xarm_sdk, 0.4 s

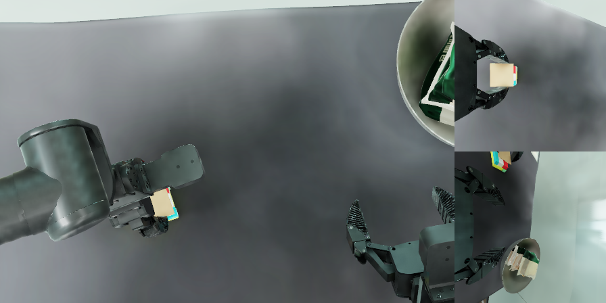R 268 -235 210, 81 9 -58, 13 -99 2, 105. L 293 119 79, 6 -19 -98, -96 -28 0, 66. Camera 153 6 1215, 18 -1 -98, -5 -100 0
right.set_servo_cartesian([268.4, -234.9, 210.0, 177.7, -54.5, 9.1])
right.set_gripper_position(850)
left.set_servo_cartesian([293.2, 118.9, 79.3, -179.9, -11.3, -73.5])
left.set_gripper_position(533)

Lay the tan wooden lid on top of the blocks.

left.set_servo_cartesian([292.2, 116.7, 76.8, -180.1, -11.9, -73.9])
left.set_gripper_position(448)
